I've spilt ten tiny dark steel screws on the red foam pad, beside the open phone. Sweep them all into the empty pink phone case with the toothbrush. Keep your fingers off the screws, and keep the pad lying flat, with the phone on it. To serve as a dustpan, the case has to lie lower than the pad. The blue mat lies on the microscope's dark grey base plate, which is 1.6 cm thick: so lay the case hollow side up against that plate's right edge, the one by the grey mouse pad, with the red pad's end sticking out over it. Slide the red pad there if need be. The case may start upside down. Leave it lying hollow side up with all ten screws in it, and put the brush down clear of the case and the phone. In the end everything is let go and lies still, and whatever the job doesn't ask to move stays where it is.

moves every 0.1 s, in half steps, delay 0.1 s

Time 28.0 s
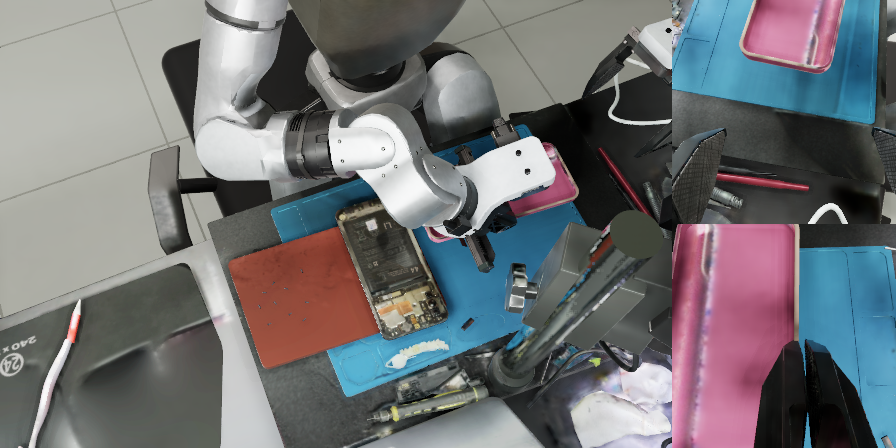C563 R545676341564574520529501404002e477647348 L572669366439572466449498586082e593610418

R466496487497516501499 L490504493502504496500
R469498491500516500499 L491504496
R470498489500516500499 L490504493500502496500
R470498489499516502499 L488504492500502496500
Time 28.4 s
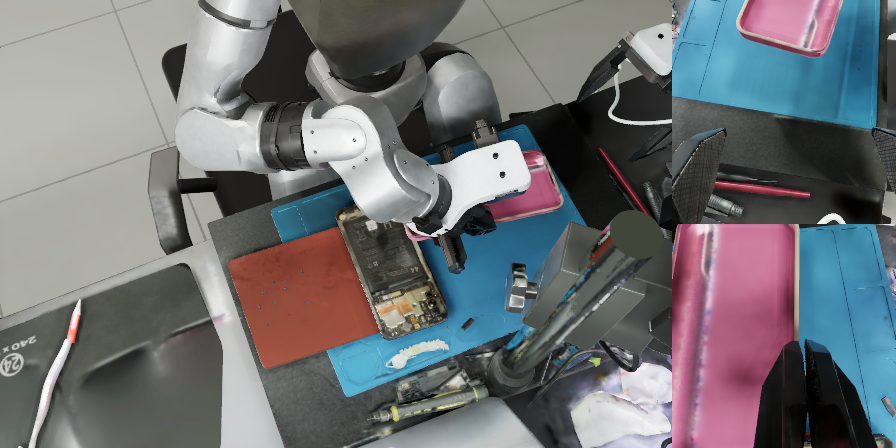C563 R540676339566574514520501402002e472647351 L570670365440573467450498586082e593610418

R466498487499516502499 L484504491501504494500
R465498489499518502499 L484506491502504495500
R464500488500518500499 L486506492
R467498490500516500499 L488506492
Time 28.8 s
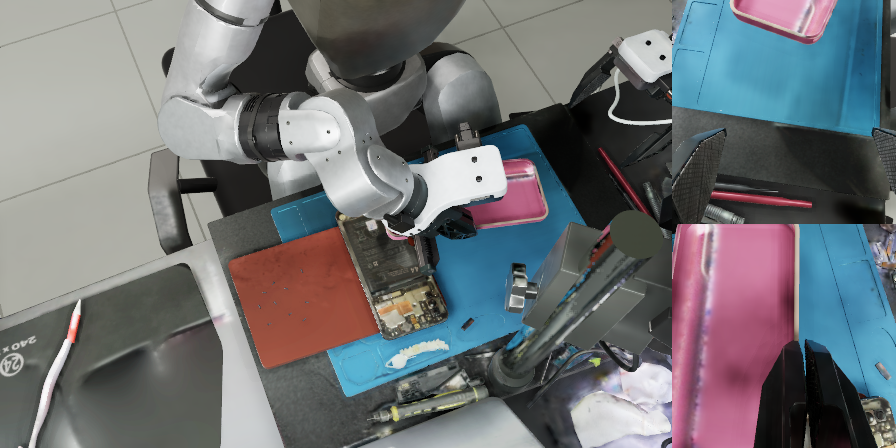C563 R534675337567574507510501401002e468647354 L567671364441574469451498587082e593611417

R468500488499516502499 L488504492500502496500
R469500491499514502499 L486504492501504494500
R463504490499516502499 L484504491501504494500
R463504490499516502499 L484506491501504494500
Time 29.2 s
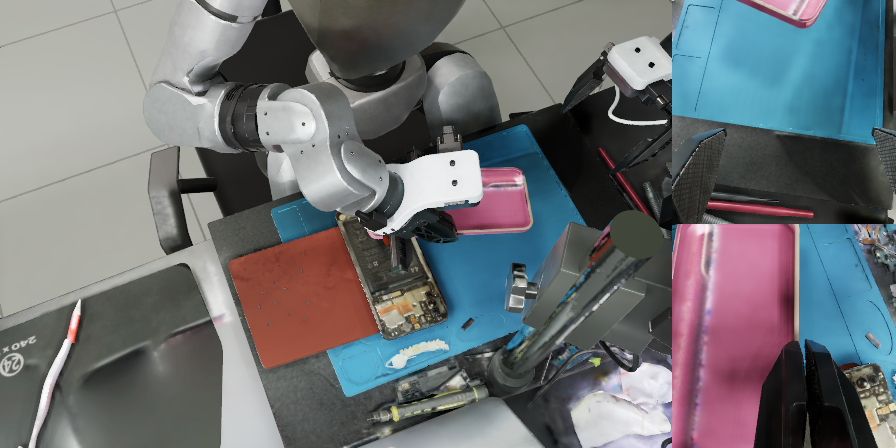C563 R529675335567574501501501400002e465647358 L565671362442576470452498588082e594612415

R465502489500516500499 L486506492502502495500
R469502491500514500499 L488506492
R467502490499514502499 L486506492502502496500
R466502492499516502499 L486506492500504496500
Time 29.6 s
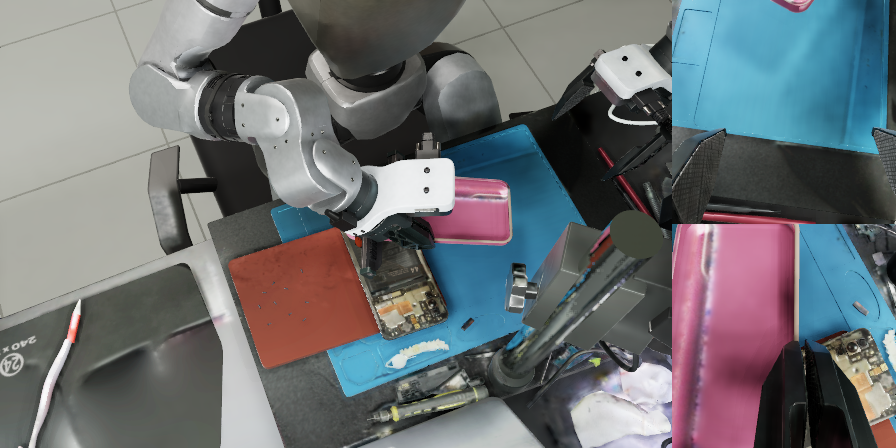C563 R523675333567574495492501400002e461647362 L563672360443577471452498588082e594613414

R465504491499516502499 L484504491501504494500
R465506491499516502499 L485506493502504495500
R465504491500516500499 L483506495502504495500
R468504492500514500499 L486508496502504495500
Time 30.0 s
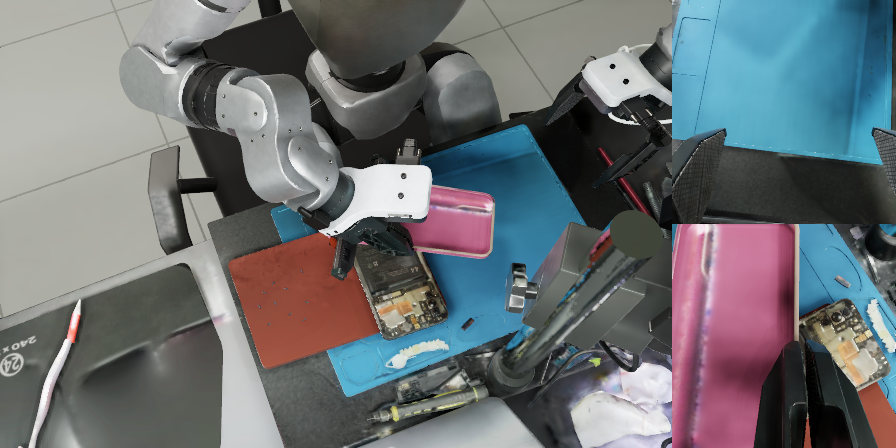C563 R518675331566574488482500402002e459646366 L560672359445578472454498589082e594614412

R468504492500514500499 L485506493501504494500
R466504493501514503499 L485506493501504494500
R464506493501516503499 L485506493
R464504493502516501499 L485508493502502496500
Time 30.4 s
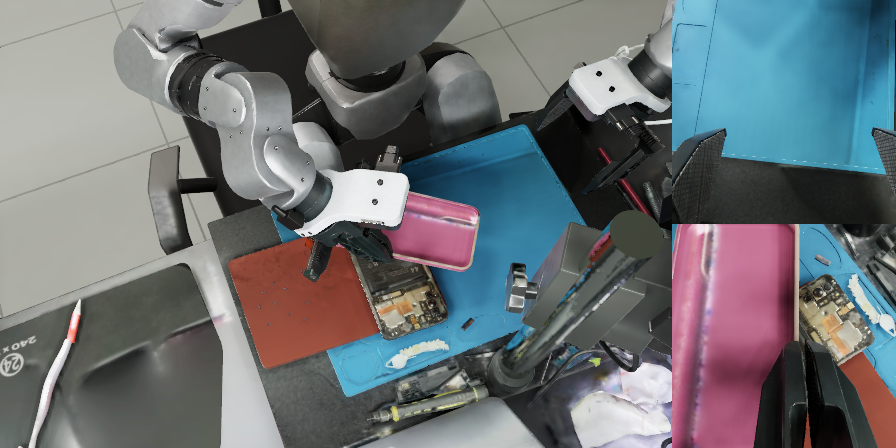C563 R512675329565574482473500404002e457645370 L558673357446580474455499589082e594616409

R464506493502516501499 L484508491502502495500
R465506495502514501499 L486506492502504495500
R465508495501516503499 L487506494502504495500
R463508494501516503499 L487506494501504494500
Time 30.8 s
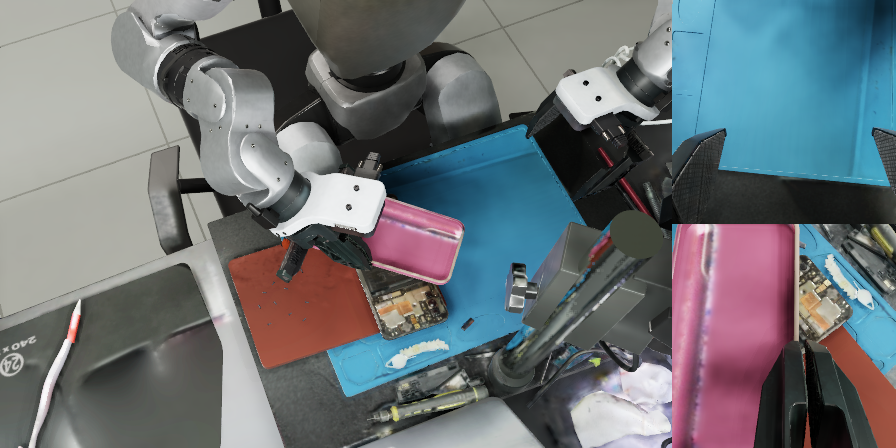C563 R507675327563574476465500406002e456645374 L555674356447581476456498590082e594617406

R463508494503516503499 L484506493501504494500
R461508494503516503499 L484506491501504494500
R460510496504516502499 L486506492500504496500
R462510496504516502499 L488506492500504496500
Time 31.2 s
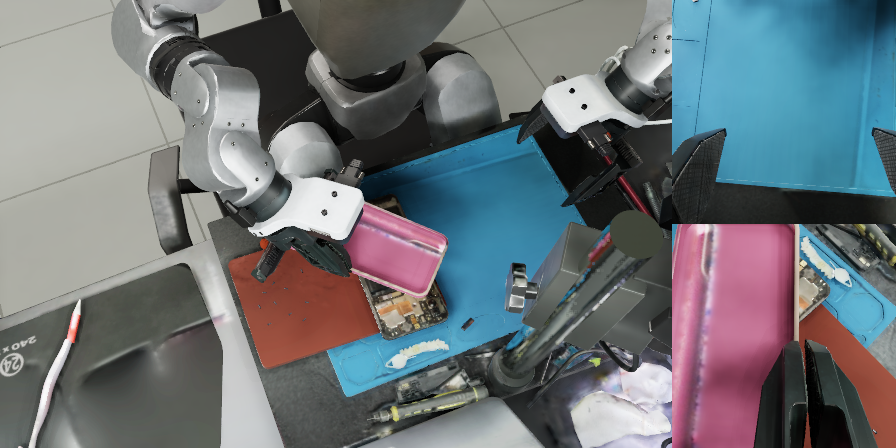C563 R502675325561574470456499410002e456644377 L553674354449583477457498590082e594619403

R462508496503516503499 L486504492500504496500
R462508496503516503499 L487504490501504494500
R460510497503516503499 L486504492501504494500
R458510497504516502499 L486506492501502494500
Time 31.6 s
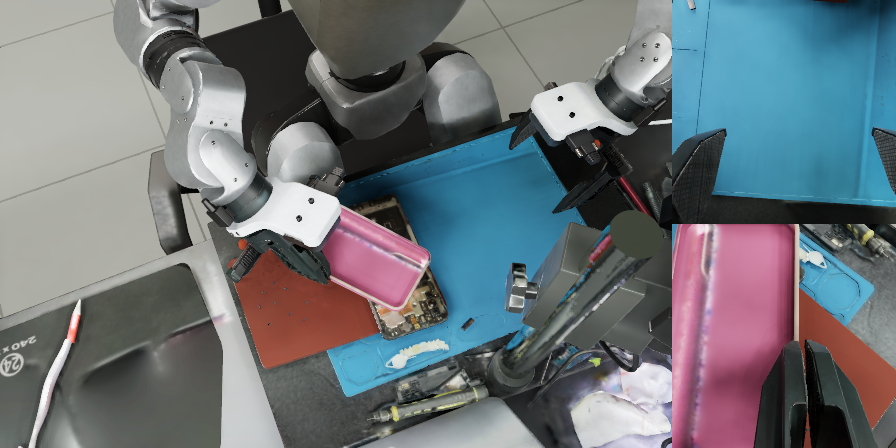C563 R497675323558573464448499415002e456644380 L550675353450584478458498591082e594620400

R458510497504516502499 L484506491501502494500
R461510498504516502499 L484504491
R461510498503516503499 L486504492500504496500
R460510497503516503499 L486504492500504496500
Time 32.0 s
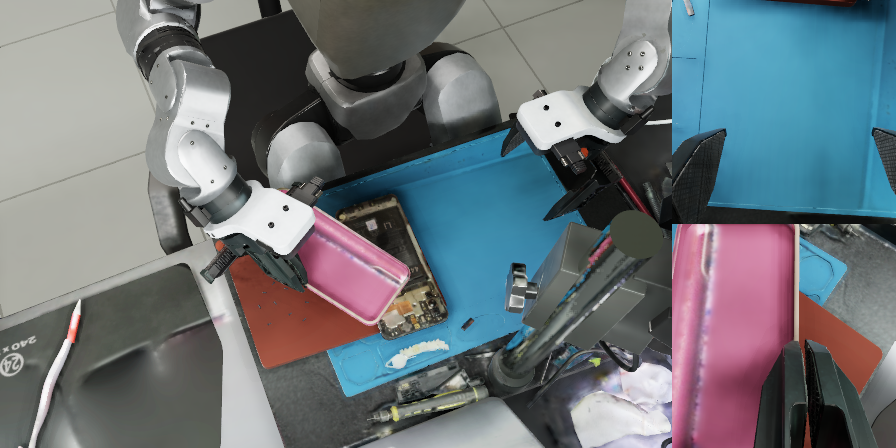C563 R491675322555573459440499420002e456644382 L548676351452585479459499591082e593622396

R458510497503516503499 L484504491500504496500
R457510498505516502499 L487504490501504494500
R457510498505518502499 L487504490501502494500
R461510500505516502499 L489504491
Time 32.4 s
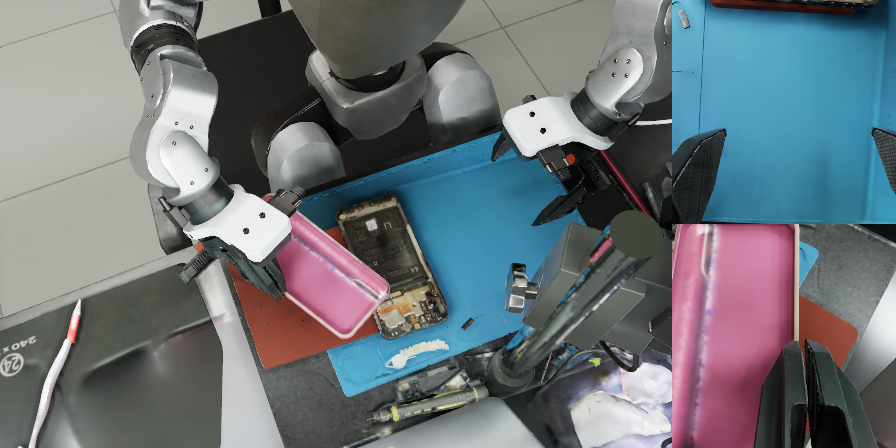C563 R485675319551573454433499425002e457644383 L545676350454586481461499592082e592623393

R460512502505516502499 L487504490502502496500
R458512501505516504499 L487504490
R456510500505518504499 L485504489502504495500
R455510498503518503499 L487504490501502494500
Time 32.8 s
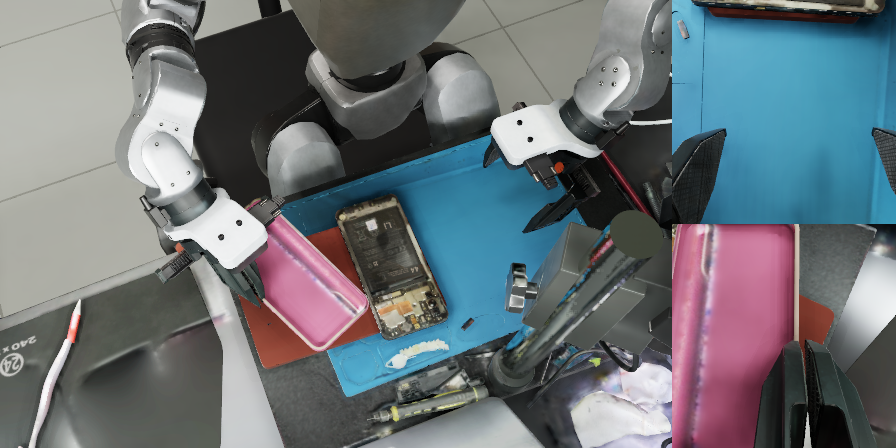C563 R480676318547573450427500431002e457644384 L543677348455587482462499592082e590624389

R454510499504518502499 L485504489501502494500
R459510499504516502499 L489504491
R459508499503516503499 L488504488500502496500
R459510499505516504499 L488504488500502496500
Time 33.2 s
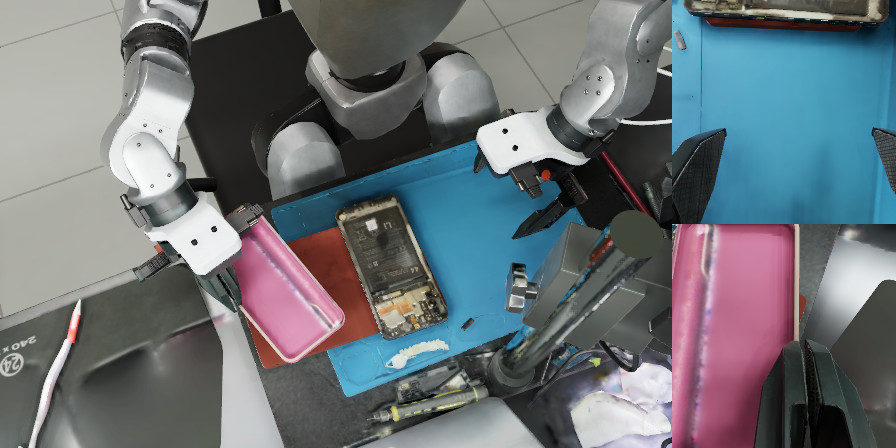C563 R475676317542573446421500438002e457644384 L540678347456589484462499593082e588625386

R455510498505518504499 L485504489500504496500
R455510498505518502499 L488504488501504494500
R453508497504518502499 L488504488501504494500
R457508498504518502499 L490502489
